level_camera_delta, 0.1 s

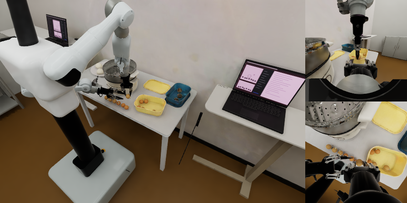R -192 792 932, 0 100 0, 100 0 -4, 36. L -233 792 924, 95 31 -4, -4 -1 -100, 61. Camera 913, 0 68 74, 100 0 0

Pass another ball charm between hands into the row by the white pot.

R489500499500500500488 L507500503501500500501
